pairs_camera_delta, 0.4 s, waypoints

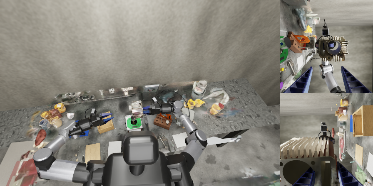R 7 138 1033, -100 1 3, 3 63 78, 39. L -213 171 993, 91 -34 25, -1 -62 -78, 56. Camera 1155, -1 -62 -78

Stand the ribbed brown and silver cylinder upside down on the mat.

R: position x=-1 y=+0 z=-2 rotation rx=-0.1 ry=-0.6 rz=+0.0 grip=-39 | L: position x=+122 y=-78 z=-33 rotation rx=-0.3 ry=+3.6 rz=+4.1 grip=-1
